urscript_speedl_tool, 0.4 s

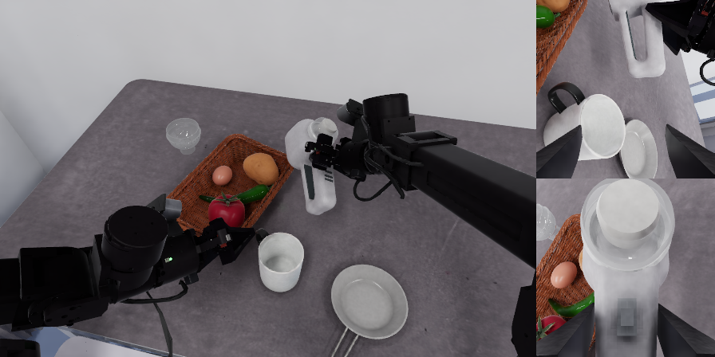R 105 469 459, -44 66 61, 87 48 11, 44. L -49 458 277, 71 42 56, 61 -76 -21, 59. Camera 631, 0 75 66, 100 0 0

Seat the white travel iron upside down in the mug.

speedl(in_tool([-0.072, -0.089, -0.068, 0.54, 0.23, 0.40]), a=5) # right
rq_move(255) # right
speedl(in_tool([0.059, 0.005, -0.024, -0.62, -0.04, -0.28]), a=5) # left
rq_move(87) # left
